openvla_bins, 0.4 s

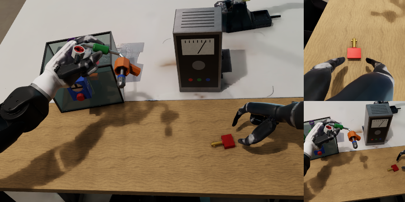R 212 78 776, -58 58 57, -13 -76 64, 42, tips -19 71 181, -20 136 190, -26 87 129, -44 91 126, -64 96 121. L -109 -113 676, 89 -23 -39, 4 -82 58, 17, tips 10 99 157, 9 149 162, 19 114 109, 37 109 105, 54 114 103. Camera 710, -14 -63 -76

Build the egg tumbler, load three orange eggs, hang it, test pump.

123 135 135 128 128 128 143 128 128 128 128 128 128 128 128 128 128 128 128 128 128 128 128 128 128 128 128 128 0 128 128 128 128 128 128 128 128 128 128 128 128 128 128 128
